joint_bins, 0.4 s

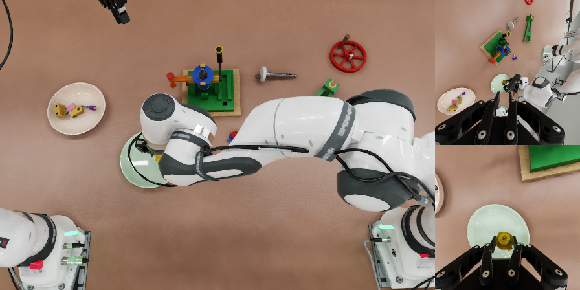R joints 67 48 5 -81 -1 139 77, 247 205 59, 1 17 -99, -11 -98 -17, 46. L joints -17 24 1 -73 -27 72 25, 503 252 379, -52 -30 -80, -52 -64 58, 25. Camera -66 13 1039, 33 1 -94, -2 -100 -2

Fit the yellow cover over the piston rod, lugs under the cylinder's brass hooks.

128 126 128 128 128 126 128 16 128 128 128 128 128 128 128 73
